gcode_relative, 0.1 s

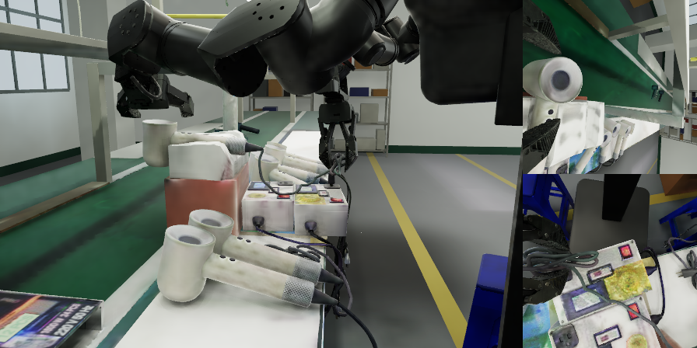R 236 -114 125, -13 18 -98, 99 11 -11, 32. L 573 146 256, 43 -76 -48, -87 -49 0, 95. Camera -109 919 339, 47 -86 -21, -88 -48 -1

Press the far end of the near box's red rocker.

T1 G91 G1 X0.0 Y0.0 Z0.0 A0.0 B0.0 C0.0 S0.0
T2 G91 G1 X-25.7 Y8.9 Z-1.5 A0.0 B-0.1 C0.1 S94.2
